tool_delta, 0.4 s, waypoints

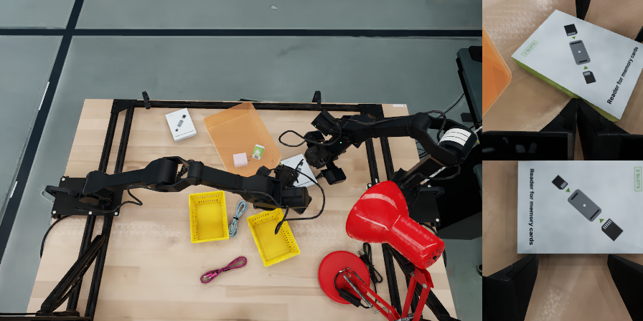R 241 1005 453, -35 93 -13, -36 -1 93, 61. L 151 1008 395, 41 73 55, 80 1 -60, 0. Camera 1023, 0 90 43, 100 0 0

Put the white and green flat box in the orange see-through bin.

R508500479500502499501 L517502488498500501500
